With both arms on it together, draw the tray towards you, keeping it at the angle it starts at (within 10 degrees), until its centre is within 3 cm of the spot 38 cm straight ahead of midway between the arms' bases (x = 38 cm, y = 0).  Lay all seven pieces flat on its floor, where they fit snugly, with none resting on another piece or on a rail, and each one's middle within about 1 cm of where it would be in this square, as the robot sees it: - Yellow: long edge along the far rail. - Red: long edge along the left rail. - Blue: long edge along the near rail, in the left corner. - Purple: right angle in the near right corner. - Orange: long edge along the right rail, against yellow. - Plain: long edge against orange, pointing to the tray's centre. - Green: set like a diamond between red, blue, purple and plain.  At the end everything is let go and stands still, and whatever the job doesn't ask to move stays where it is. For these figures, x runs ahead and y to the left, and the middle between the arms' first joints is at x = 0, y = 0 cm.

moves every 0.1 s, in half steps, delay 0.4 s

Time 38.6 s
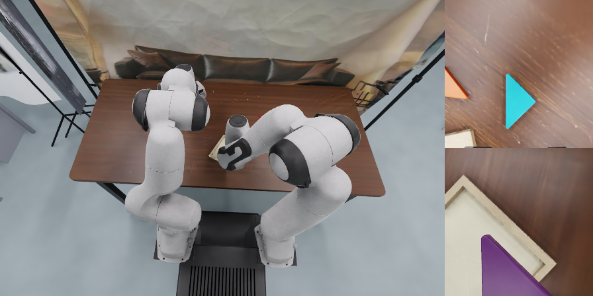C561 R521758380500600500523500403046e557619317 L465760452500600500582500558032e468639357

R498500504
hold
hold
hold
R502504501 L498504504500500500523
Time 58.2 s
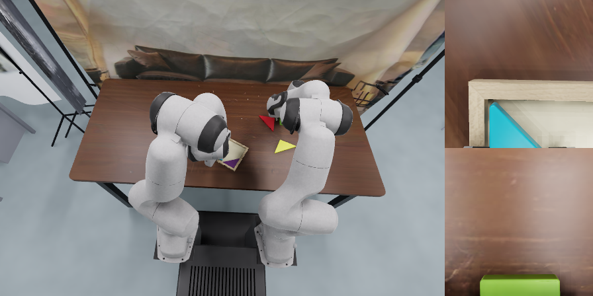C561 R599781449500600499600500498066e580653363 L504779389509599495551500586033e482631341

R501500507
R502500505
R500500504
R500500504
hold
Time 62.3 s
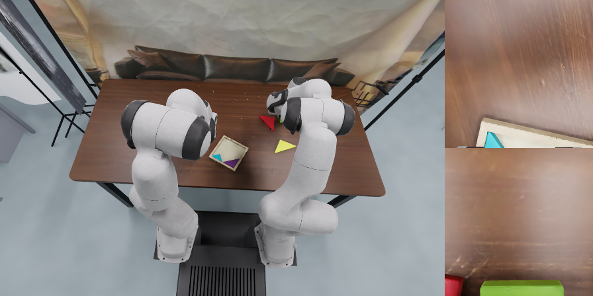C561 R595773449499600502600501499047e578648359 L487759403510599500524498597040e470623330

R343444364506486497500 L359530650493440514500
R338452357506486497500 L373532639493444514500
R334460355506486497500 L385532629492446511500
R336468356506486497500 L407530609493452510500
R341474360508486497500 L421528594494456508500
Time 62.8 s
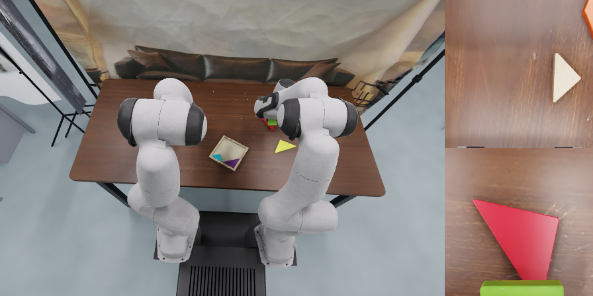C561 R570764434498600503600502506047e570635348 L460756426507600503486498599040e467626339

R354480369507486499500 L445526571494466508500
R364482377507486499500 L461524554495474506500
R385484392507486499500 L476524537495482504500
R398486406507488499500 L486522527496488503500
R420486424507490499500 L490520519496492503500
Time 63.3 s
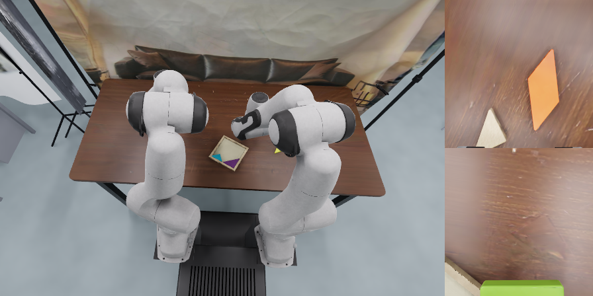C561 R538761412498600506599501514047e560626335 L443757442502600502460499592040e468634351

R436486437505492498500 L490518515496492503500
R461488455505494498500 L490518515496494503500
R477488466503496499500 L490518515496494503500
R491488477 L491518513496496503500
R501488485 L492514511
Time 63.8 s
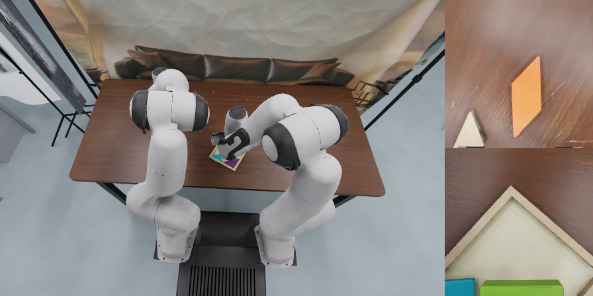C561 R516760396497600509598501521047e555624328 L442758445501600502455499589040e468637355

R505488487 L496510507
R505488487 L498502504
R505488487
R505488487 L502494496
R504488488 L500494496
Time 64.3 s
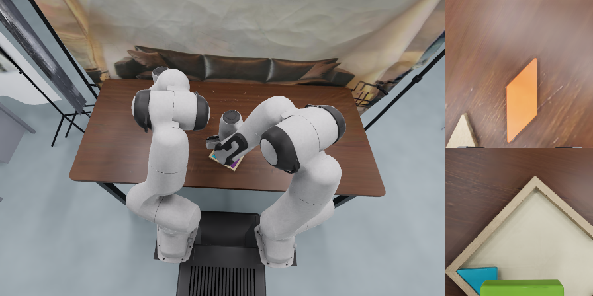C561 R513760393497600509598501522047e553623327 L440761447500600500453500588040e469639357

R501490489 L503494495
R501494494 L503494495
L503494495
L503494495
R501504503 L503494495
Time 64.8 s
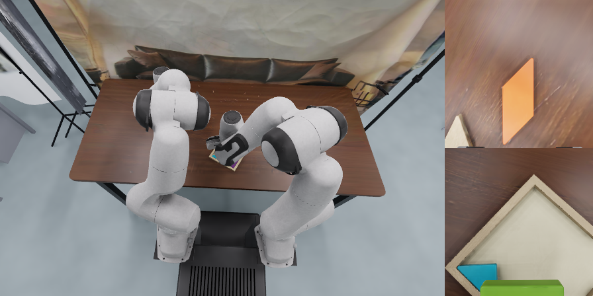C561 R513759392497600509597501522047e554623325 L440761448500600500453500588040e469640357

R502504505 L503494495
R500504504 L503496495
R498504504 L501498494
R498504504 L501500494
R496504503 L500502496
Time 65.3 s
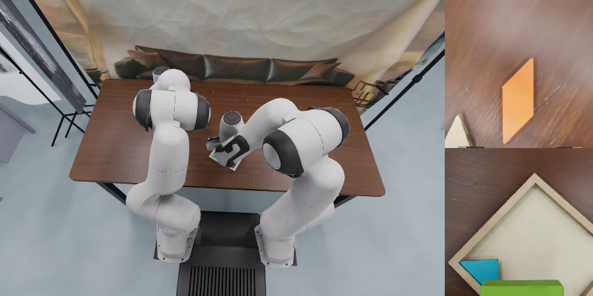C561 R514758391497599510597500522047e554622324 L440760448500600500453500588040e469640357

R498504504
R498504504
R498504504
R498504504
R498504504
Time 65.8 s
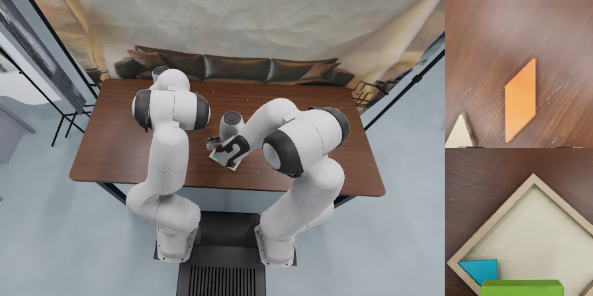C561 R514758391497599510597500523047e554622324 L440760447500600500453501588040e469639357

R498504504
R498502504
R498502504
R498500504
hold
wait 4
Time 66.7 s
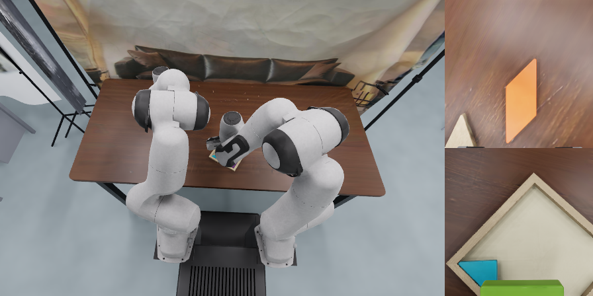C561 R513759392497599510597500522047e554622324 L440760447500600500453501588040e469639357

R500504500 L498504499500500500516
R500508500 L496508498500500500516
R500520500 L489520494500500500509
R499530502 L484532492
R499544502 L481548490
R498552504 L477560492
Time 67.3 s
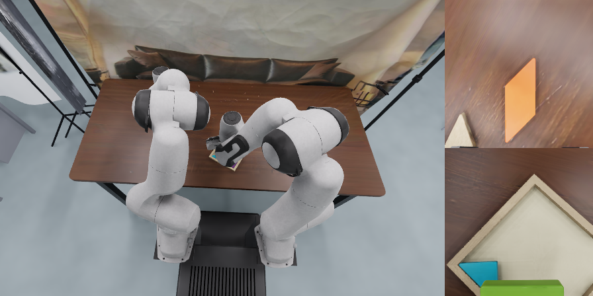C561 R513759392497600510597500523047e554623325 L440760447500600500453500588056e469639357

R498558504 L476570494
R496560503 L479576498
R495554504 L483572502
R495550504 L488566505
R495540504 L491554509
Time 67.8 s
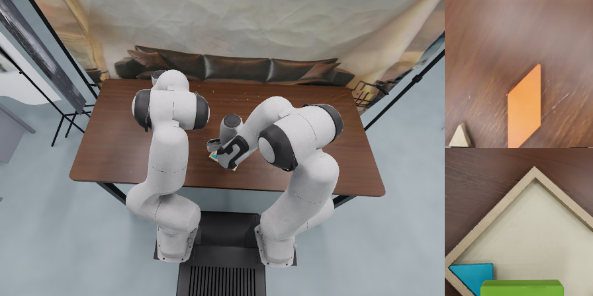C561 R514767392497599510597500523047e551626331 L438766444500600500453500588056e468641359

R495532504 L493546514
R495522504 L492538516
R495516502 L493534519
R496512503 L491532518
R496510503 L491530518
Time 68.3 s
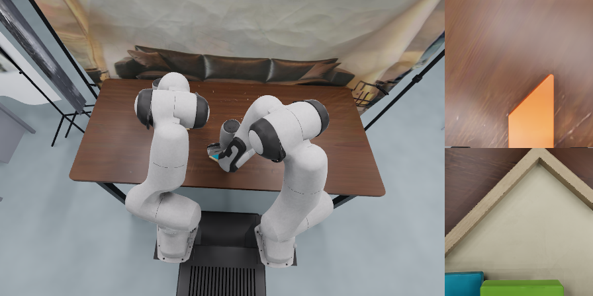C561 R514775392498600509597500523047e547630338 L437774443500600500453500588056e468645362

R496510503 L492530516
R496510503 L492528516
R496506503 L493524517
R496504503 L493522517
R496500503 L493520519
